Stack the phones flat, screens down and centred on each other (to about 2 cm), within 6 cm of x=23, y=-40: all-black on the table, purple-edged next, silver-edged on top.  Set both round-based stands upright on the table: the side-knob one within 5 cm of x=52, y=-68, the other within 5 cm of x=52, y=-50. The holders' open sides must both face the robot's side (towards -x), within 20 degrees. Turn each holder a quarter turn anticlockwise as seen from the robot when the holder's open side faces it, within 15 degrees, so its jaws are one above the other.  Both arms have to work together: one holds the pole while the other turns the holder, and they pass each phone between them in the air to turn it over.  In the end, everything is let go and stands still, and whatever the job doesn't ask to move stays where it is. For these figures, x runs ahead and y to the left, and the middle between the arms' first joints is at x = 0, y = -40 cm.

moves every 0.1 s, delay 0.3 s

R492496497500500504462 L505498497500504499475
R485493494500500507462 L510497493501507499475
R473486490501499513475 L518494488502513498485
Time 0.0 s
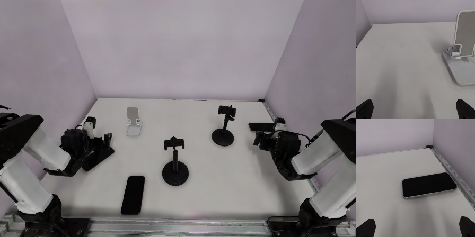C541 R604644391517528594598506481095 L411648391505535593600500494094

R467479487502500517500 L525489484503518497500
R475484487501502515500 L523484489505517498500
R476489485499504517500 L525482489506518498500
R476493484498505518500 L526486486505520498500
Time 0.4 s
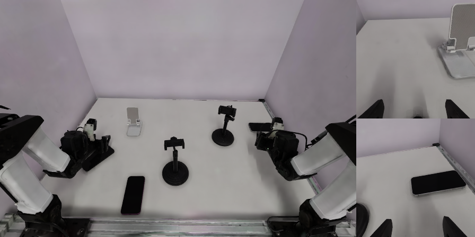C541 R596640389510529595598514486057 L414650388513538592599498487070

R475491485498504518500 L525490484504519498500
R473484486500505519500 L528489483505521498500
R473481488500506520500 L529487483506521497500
R474481490500506519500 L528487484507520497500
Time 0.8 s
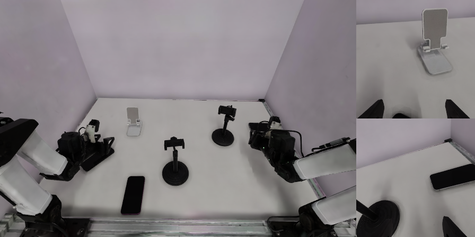C541 R585637384503530595595530488057 L421648384529535589595495470070

R472479490501505520500 L530485483508521497500
R473478490500506521500 L532484482508523497500
R475479491501506519500 L530486483508522497500
R472476492501506520500 L532488480507522497500
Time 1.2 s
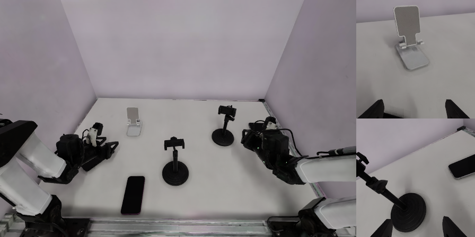C541 R575632380497531595588546488057 L427647379545533583589492455070

R472476492501506521500 L534489478507523497500
R474477493501506519500 L532491478506522498500
R473475493501506520500 L532491478506523498500
R472475494501506521500 L532490477506523497500
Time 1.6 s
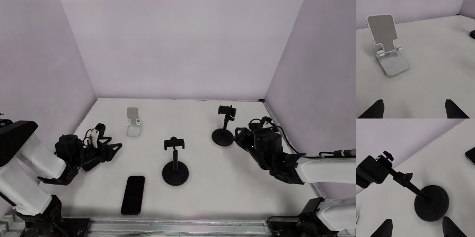C541 R564627377491531595579561488057 L435645375560528575579491439070

R474477495501506519500 L530490478506522497500
R471478495501505519500 L531488478506522497500
R470479495500505520500 L531486478506523497500
R472480496501505518500 L529485480507521497500
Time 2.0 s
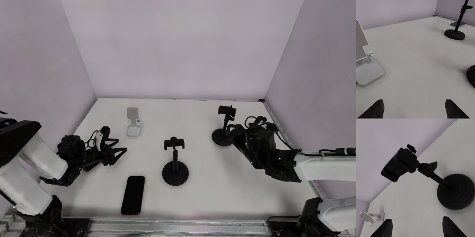C541 R553620374485528595565575488057 L443644369575524562565490425070

R470477496501505519500 L530484481507522497500
R469477496501505520500 L530484481507523496500
R471477497501505519500 L528484482506521497500
R469476496501504520500 L529487481506522497500
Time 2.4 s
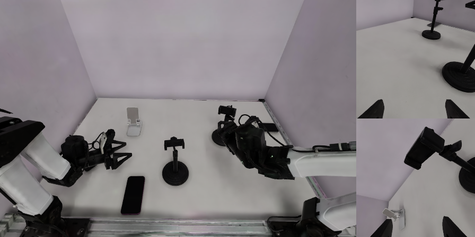C541 R542615372480526595551585488057 L451642363585521548550490414070

R470476496501505520500 L528489479505522497500
R471476496501504519500 L527490480505521497500
R473477496501504518500 L524493482504519497500
R479480497501504516500 L520494485504516497500
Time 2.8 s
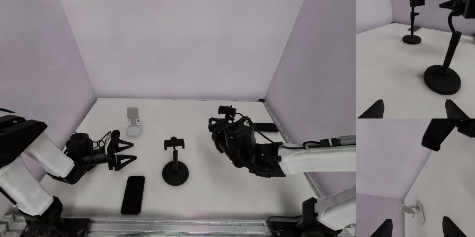C541 R531610370476522595535593487057 L459638358594516531533493406070

R483481498501504514500 L517494488504514497500
R486483498502504512500 L515492490505512497500
R488483499502504511500 L513491492505511497500
R490485499502504510500 L511492493504509498500
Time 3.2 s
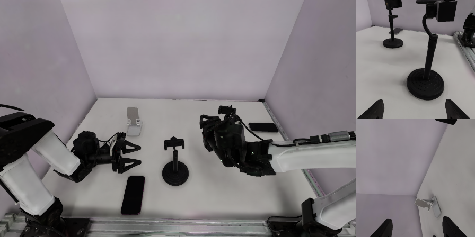C541 R523606368473519594522597487057 L465638353598514517518492402070

R491485499502503509500 L510494494504508498500
R492485499502503509500 L509495495504508498500
R492485499502503508500 L509496495503508498500
R492484499502503508500 L509495496504507498500
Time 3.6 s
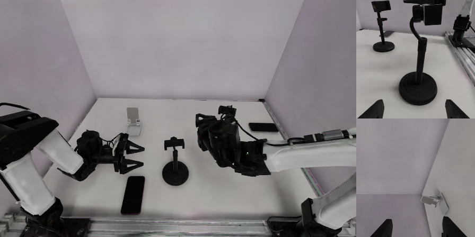C541 R519604367473518595516598486057 L468637351599513510511494401070

R494486500502503507500 L507494496504506498500
R497488500502503506500 L505494497504505499500
R499489501502503505500 L504495499503504499500
R499490501502503504500 L504495500503503499500
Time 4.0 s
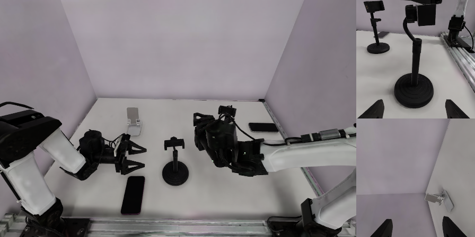C541 R517602367472516595511598486057 L470637350599512505506494400070

R499490500501503504500 L503495500503503499500
R499490500501502504500 L503496500503503499500
R499491500501502503500 L503497500502503499500
R500496500 L502498499
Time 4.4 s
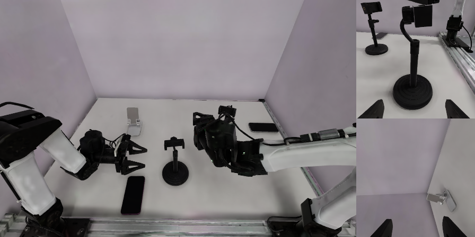C541 R517602367473515595510599487057 L470637350599512504505495400070

R501498500
hold
hold
hold
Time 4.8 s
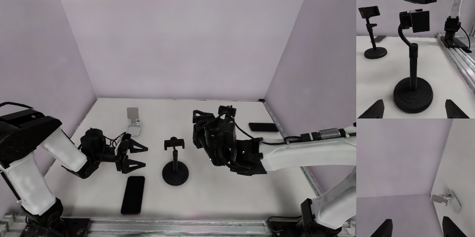C541 R516600367474514596507599487057 L471635350599510502502497400070

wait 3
L506505502
L511509503500502500500
L521514505500504500500
L528515508502505499500
L534516510503505499500
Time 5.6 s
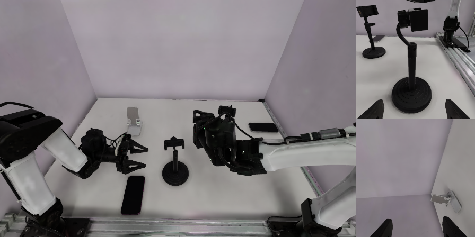C541 R516600367474514596507599488057 L472637349599511500500495400070

L537517510503505498500
L526510509503503498500
L525509508503502498500
L525507507503503498500
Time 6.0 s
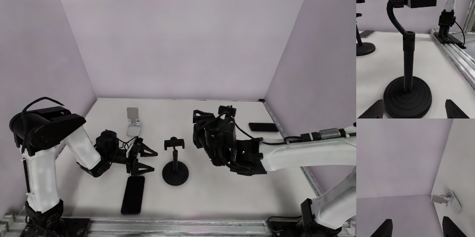C541 R516600367474514596507599488057 L482645350599512491491493401070

L521505507503502498500
L522505504502503499500
L518504502501502499500
L516503503
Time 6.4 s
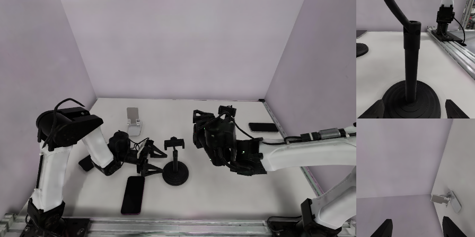C541 R516600367474514596507599488057 L490649352598512485485495401070

L516505501500501500500
L513505501500501500500
L512502503
L511503503499500500500
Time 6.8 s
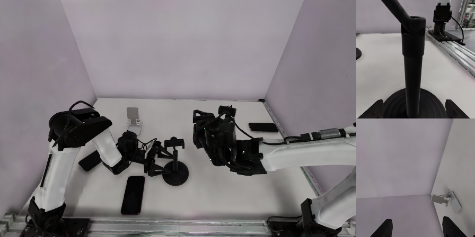C541 R516600367474514596507599488057 L495651351597511480481497402070

L509504502499500501500
L508504502
L507503502499500501500
L507503502
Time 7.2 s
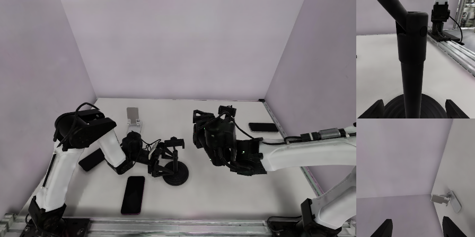C541 R516600367474514596507599488057 L499651351597510478478498402070

L506503502
L504503502
L503502502
L502502503
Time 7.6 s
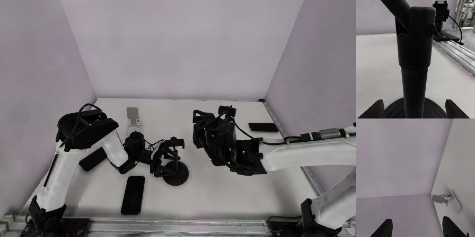C541 R516600367474514596507599487057 L501651351597511476476498403070

L502502504
L501501504
L501501504
L501501503
L501501503
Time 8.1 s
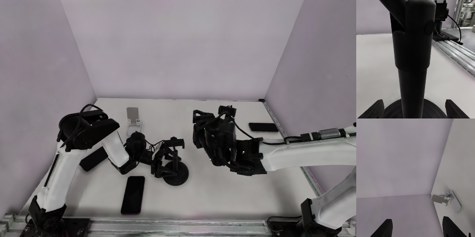C541 R516600367474514596507599487057 L501652351596511476476497403070

hold
hold
hold
hold
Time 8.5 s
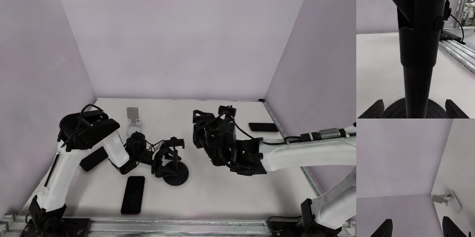C541 R516600367474514596507599487057 L502652352597511478478497403070

hold
L500499499499501500460
L500499499500501500460
L500499499500501500460
L499499499500501500475
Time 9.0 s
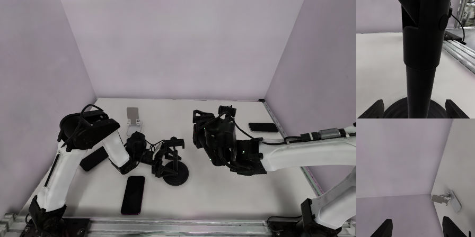C541 R516600367474514596507599487057 L502652352597511478478497402054

L499500499500501500482
L499500501500500500490
L499500501500500500490
L499500500499500500490
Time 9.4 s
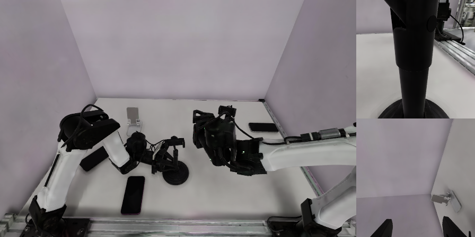C541 R516600367474514596507599487057 L502652351597511477477497403017

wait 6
L500496499
L500492499
L500485500
L500478500
L499467501
L500456502
L498450514504498498490
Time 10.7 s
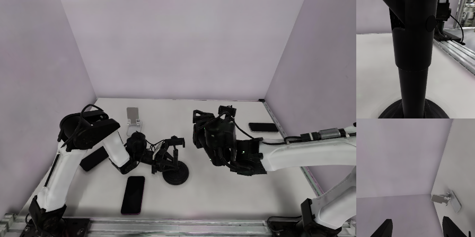C541 R516600367474514596507599487056 L502652351597511477477496403017

L497446526507497495490
L497452530509497494490
L496457541510496493490
L495461544511496493490
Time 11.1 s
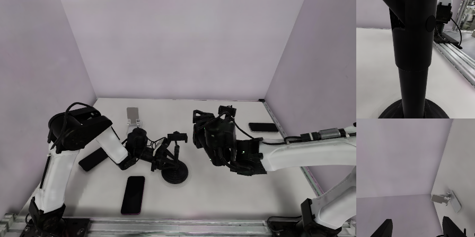C541 R516600367474514596507599487056 L501647352596515477479486403017

L496461544512497493490
L505465544512497493490
L515472543512497493490
L521480537511498494490
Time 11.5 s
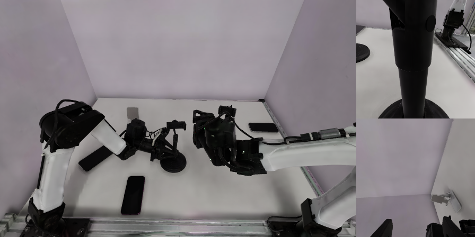C541 R516600367474514596507599487056 L500643365597516484486485402017

L524489531509498495490
L523491524508497496490
L522486521509497495490
L520481518510497495490
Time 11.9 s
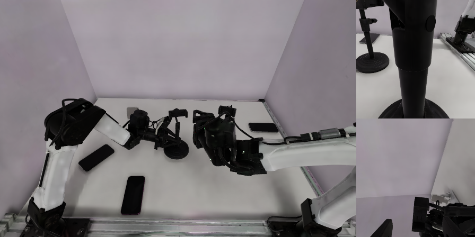C541 R516600367474514596507599487056 L504641376598514488489488401017

L519477515511498494490
L517476513511498494490
L515476512511499494490
L514477511511499494490
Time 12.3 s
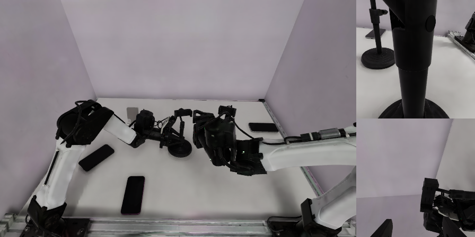C541 R516600367474514596507599487056 L508645381598516490493486401017

L514477511511499493490
L514476511511499493490
L513475510511499493490
L511472509512499493490
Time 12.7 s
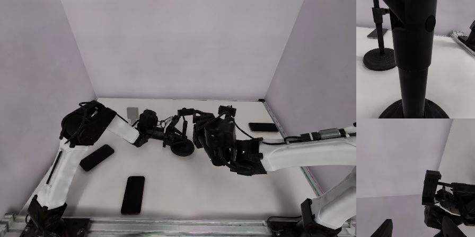C541 R516600367474514596507599487056 L511646383598517492494486401017

L509470507512500493490
L508469507512500493490
L507469506512500493490
L507469506512500492490
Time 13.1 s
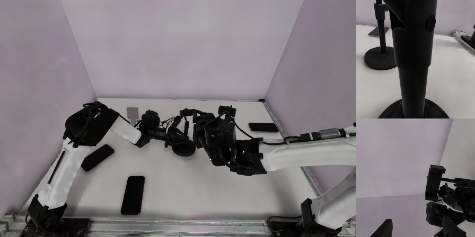C541 R516600367474514596507599487056 L512648384598517492495485401017

L506471505512500493490
L505474504510500493490
L503479503508500495490
L501484502506500496490
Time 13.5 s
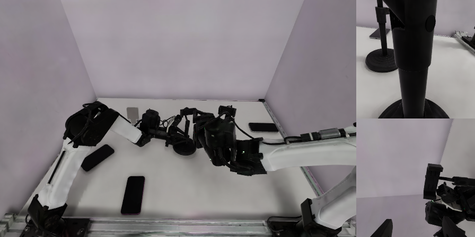C541 R516600367474514596507599487056 L513646385599515493495488401017

L500488501504500498490
L500490500503500499490
L500492500
L500492500
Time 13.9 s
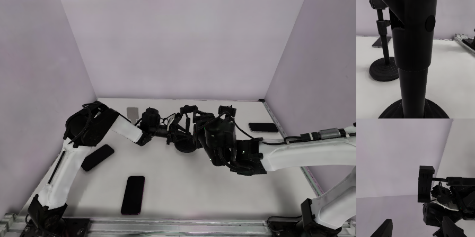C541 R516600367474514596507599487056 L514643386599512494494494400017

L500493500
L500496500
hold
L499504500
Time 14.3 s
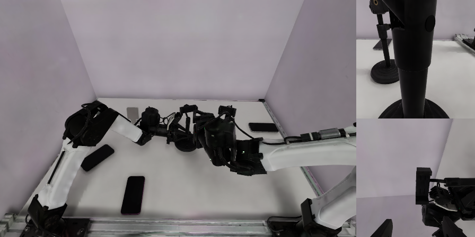C541 R516600367474514596507599487056 L514641386599511494494496400017

L499506500
L499505500
L500504500
L500504500
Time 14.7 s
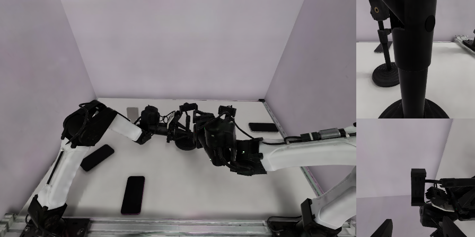C541 R516600367474514596507599487056 L514639386599511494494497400017

L500503500
L500502500
L500502500
L500502500
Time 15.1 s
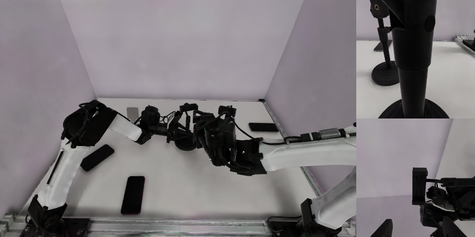C541 R516600367474514596507599487056 L514640386599512494494496400017

R497502507 L500502500
R495504514 L500502500
R491507526500500501500 L500502500
R489507535 L500502500
R492501530500501504500 L500502500
R491497527501500505500 L500502500
R490494523501499505500
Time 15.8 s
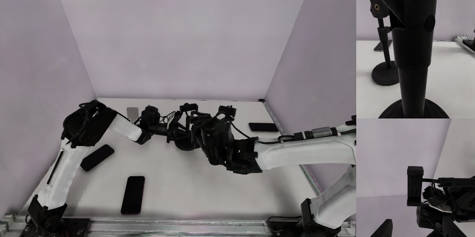C541 R514604373475517595510598486056 L514640386599512494494496400017

R492494521501499505500
R494497521501500504500
R495497518502500504500
R495495517502499504500
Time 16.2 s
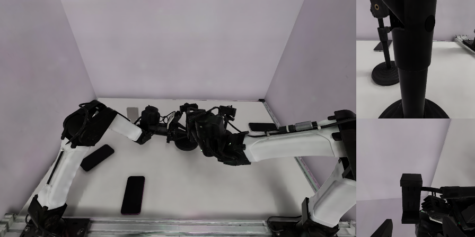C541 R512605379475517595509598485056 L514640386599512494494496400017

R496495516502500504500
R497493515502500504500
R497492514502500504500
R497493513502500504500
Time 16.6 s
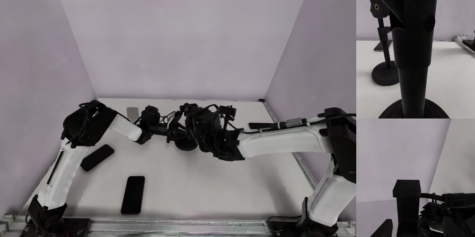C541 R511606382474518595509598484056 L514640386599512494494496400017

R498494512502500504500
R498494511502500504500
R498494509502500504500
R499493508503500504500
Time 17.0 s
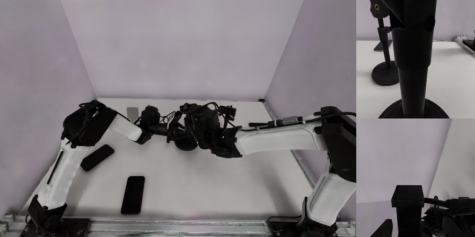C541 R510606385474518595509598484056 L514640386599512494494496400017

R500492507503501504500
R500492507503501504500
R501493506502501503500
R501493506502501503500
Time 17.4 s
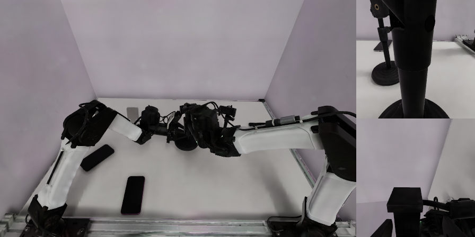C541 R509606386474517595508598484056 L514640386599512494494496400017

R501493505502501503500
R500495504
R499497502
hold
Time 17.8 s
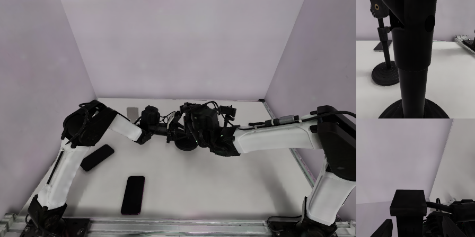C541 R509605387474516595507599485056 L514640386599512494494496400017

hold
hold
hold
R500501499500500500460
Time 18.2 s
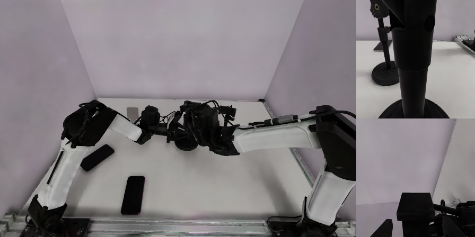C541 R509604387474514596505599486056 L514640386599512494494496400017

R500501499500500500460
R500501499500500500472
R500501499499500499489
R500501499499500500489
R500501499499500500489
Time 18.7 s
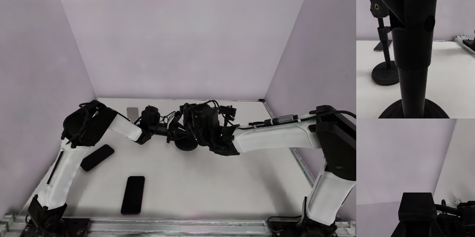C541 R509604387474514596505599487025 L514640386599512494494496400017

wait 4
R500501500502498492490
R500501500504497484490
R500501500508495468490
R500501499511493454490
R500501499514491442490
R500501499516490433490
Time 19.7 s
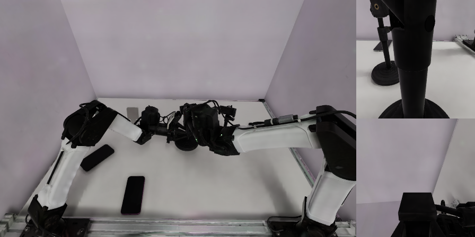C541 R509604387474514596513599489025 L514640386599512494494496400017

R500501500518489428490
R500501499518489425490 L499502500
R500501499518489427490 L499503500
R500501499517489430490 L499503500
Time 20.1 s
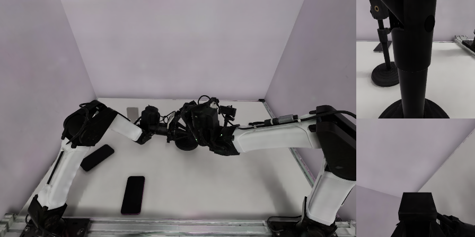C541 R509605387474515595560580504025 L514639386599511494494496400017

R500500500515491440490 L499504500
R500500500513492450490 L499504501
R500500500509495466490 L499504501
R500499499506496478490 L499503500
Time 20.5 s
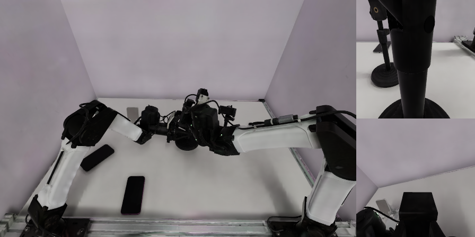C541 R509605387474515595593529521025 L514639386599511493493496400017

R500499500504498487490 L499503500
R500499500502498492490 L499503500
R500499499502499494490 L499503500
R500499500502499495490 L499503499
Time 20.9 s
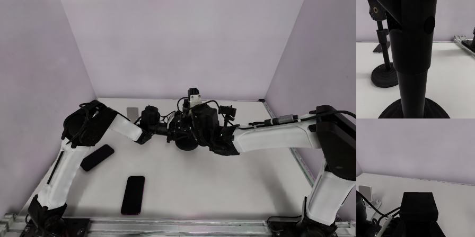C541 R509605387474516595597504526025 L514639386599511493493497400017

R500499499501499497490 L499503499
L500503499
L499502499
L499502499
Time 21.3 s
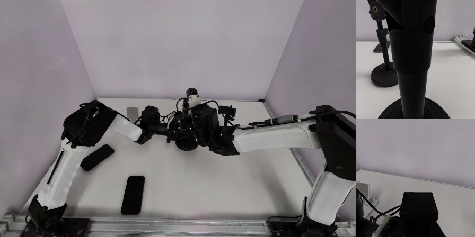C541 R509606387474516595596499527025 L514639386599511493493497400017

L499502500
L500502499
L500502499
L499502500
